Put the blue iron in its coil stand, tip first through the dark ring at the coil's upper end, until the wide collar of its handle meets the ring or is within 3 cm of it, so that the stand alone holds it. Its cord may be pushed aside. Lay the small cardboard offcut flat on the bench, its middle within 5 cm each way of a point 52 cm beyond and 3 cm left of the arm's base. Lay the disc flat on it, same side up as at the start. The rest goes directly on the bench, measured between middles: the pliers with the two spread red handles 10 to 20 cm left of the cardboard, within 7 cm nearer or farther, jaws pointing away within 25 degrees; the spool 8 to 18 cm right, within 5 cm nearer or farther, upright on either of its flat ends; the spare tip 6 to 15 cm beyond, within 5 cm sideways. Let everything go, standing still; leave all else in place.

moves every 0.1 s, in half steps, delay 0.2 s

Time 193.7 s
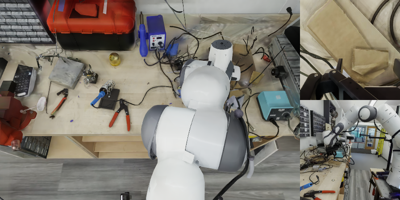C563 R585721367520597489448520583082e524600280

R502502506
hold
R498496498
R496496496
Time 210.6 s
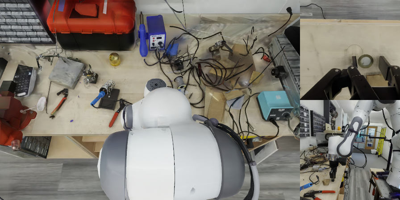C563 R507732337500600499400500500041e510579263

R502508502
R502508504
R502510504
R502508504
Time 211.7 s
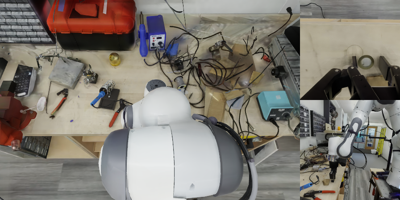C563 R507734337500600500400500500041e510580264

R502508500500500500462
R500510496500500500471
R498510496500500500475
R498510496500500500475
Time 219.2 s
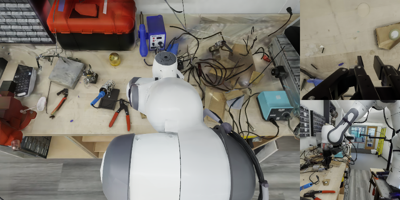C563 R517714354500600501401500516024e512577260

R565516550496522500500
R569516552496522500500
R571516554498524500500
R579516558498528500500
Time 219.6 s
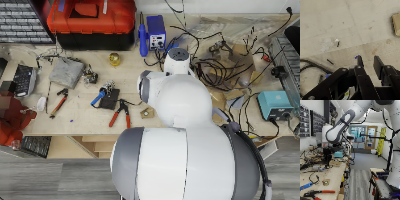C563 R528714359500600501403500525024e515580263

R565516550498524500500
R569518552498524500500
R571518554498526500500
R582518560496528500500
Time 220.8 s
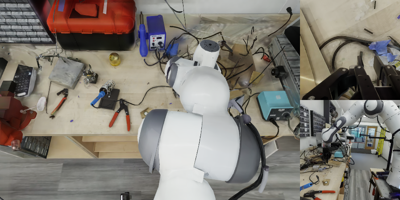C563 R555720371499600500413499549024e524592274

R507540526498506498500
R507540524498506498500
R507538522500506498500
R507538522500506498500
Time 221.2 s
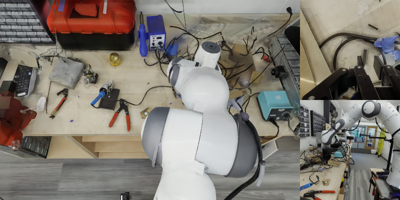C563 R556723372499600500413499550024e525595276

R507538522500506498500
R507534524502506498500
R507530524502506498500
R507524524502506498500
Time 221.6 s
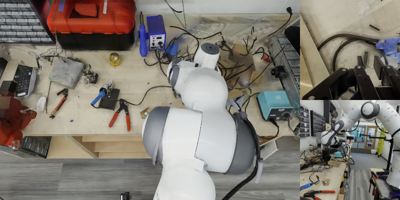C563 R556726372499600499413499550024e525597278

R507520524502506498500
R507520522502506498500
R507520522502506498500
R506520518
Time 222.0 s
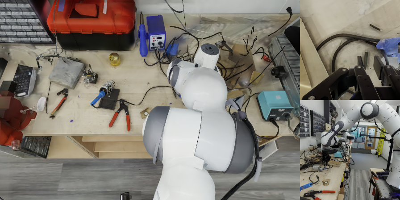C563 R556727373498600499414499550024e525598278

R504516514
R504508508
R500502504
R498496502
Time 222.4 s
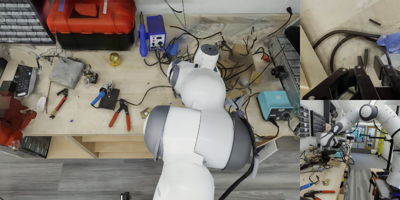C563 R557730375499600500415499552024e525600280

R496494498
R496494496
R498496494
R500496494
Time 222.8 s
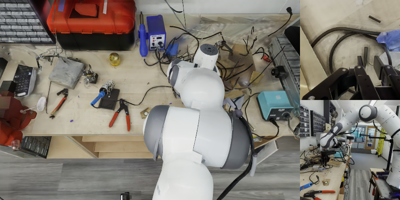C563 R557730376499600500415500552024e525601280

R500496494
R500496494
R498496494
R498496494
R498496494
R498496494
R498496494
R498498494
R498498494
R498500496
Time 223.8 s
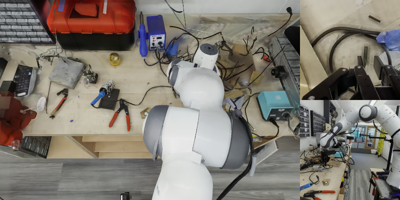C563 R557729376500600500415500552024e525601280

hold
hold
hold
hold
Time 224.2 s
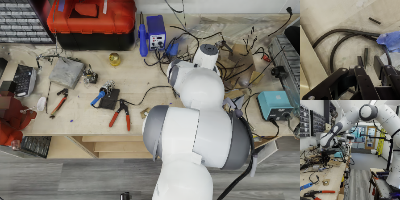C563 R557729375499600499415500552024e525600280

R500504502
R502506504
R502510504
R502512504
R502514504
R502518504
R502520506
R502520508
R502522508
R504524510
R504526510
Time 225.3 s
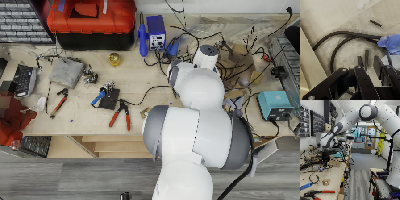C563 R557730374499600499415500552024e525600280

R504526512
R504526514
R504526514
R504522516
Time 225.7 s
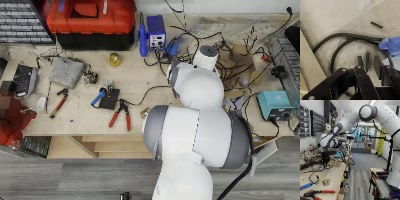C563 R557731374499600498415500552024e525601280

R504520516
R504518516
R504518516
R504518516
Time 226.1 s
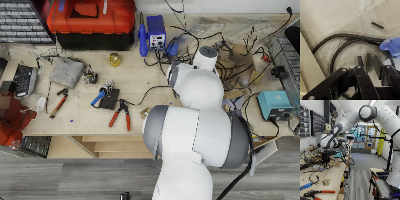C563 R557732374499600498415500552024e525601281

R504516514
R502512514502498500477
R500500500500500500477
R500500500500500500479
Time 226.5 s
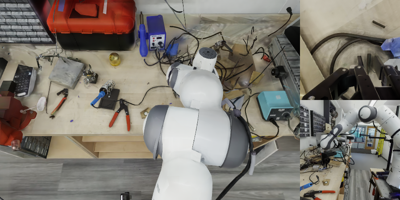C563 R557733374500600499415500553022e525602281

R500500500500500500488
R500500500500500500495
R500500500500500500495
R500472500500500500495
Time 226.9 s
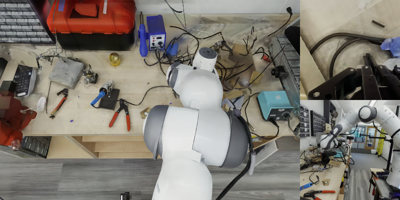C563 R557733374500600499415500553005e525601281

R500444500
R482406498500496500495
R462372493498492500495
R432390482496484500495
R409420472496476500495
R397456463494472498495
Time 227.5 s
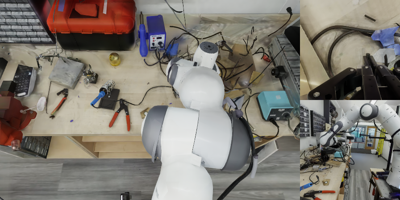C563 R554722378499600502414498551005e523597278

R423480458494476496495
R429490460494476496495
R431492464496474496495
R423490470498472496495
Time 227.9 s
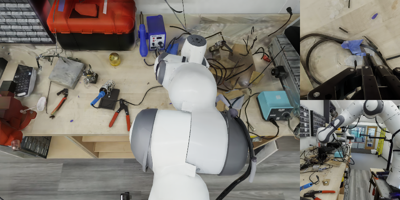C563 R539718376498600500409498541005e519592275

R437488474500476494495
R431486474500476494495
R429486474500474494495
R419488474500472496495
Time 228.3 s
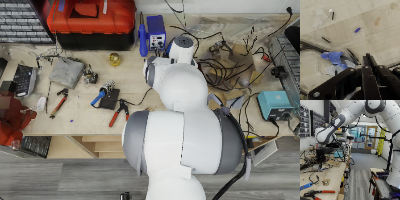C563 R527719374498600500405498531005e515591274

R437486476500476496495
R437492476502474496495
R435498476502472494495
R443500477502474494495
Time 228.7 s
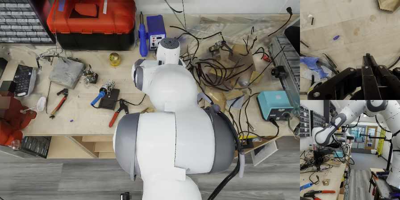C563 R515719373497600499402498521005e512590274

R451514479500478494495
R466522483500484494495
R486520486500488494495
R498528490502492496495
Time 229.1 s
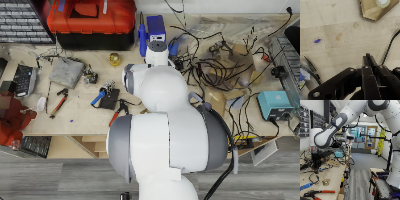C563 R505722371498600499401498511005e509590274

R504532494502494496495
R504532494502494496495
R504528496500496496495
R504522496500496496495
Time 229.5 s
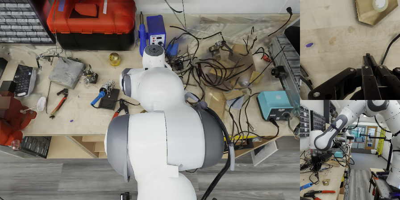C563 R504727371498600500401498510005e508591275

R504518498500496496495
R504516500502494496495
R504516502502494496495
R504518502502494496495
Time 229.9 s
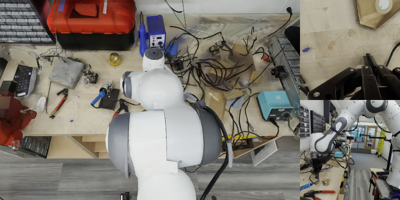C563 R504730370498600499401498510005e508593277

R504512502500496496495
R504506502500496496495
R504500502500496496495
R504498504502496496495
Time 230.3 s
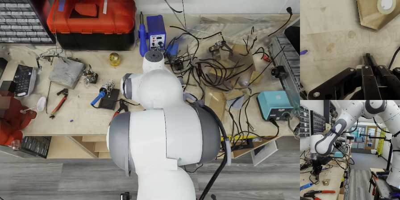C563 R504733370498600499401498510005e508594277

R504496506502496496495
R504496504500496496495
R504498502
R504498502500498496519
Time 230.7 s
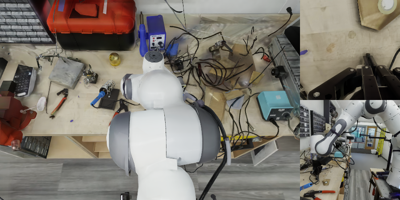C563 R504733370499600500400499509005e508594278

R502498502500498498519
R502498502500500498519
R502498500500500498510
hold
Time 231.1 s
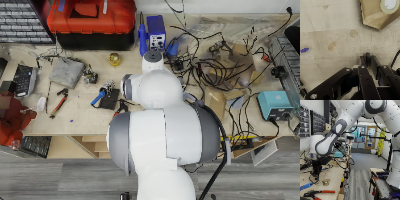C563 R504733370500600500400500508023e508594278

hold
hold
hold
hold
hold
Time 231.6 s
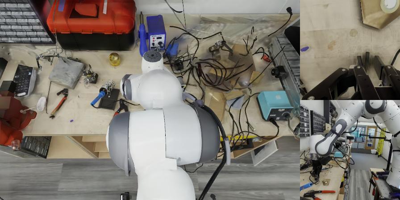C563 R504732370500600500400500507025e508594278

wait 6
R500474498
R500446500
R512418502502500502540
R524396505504498502540
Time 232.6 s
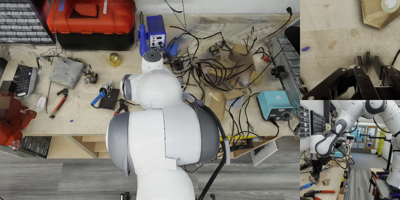C563 R504731371500600500400500508025e508593276

R548406509518490504540
R570424508530484505539
R586452506538478507530
R592472504540476509522
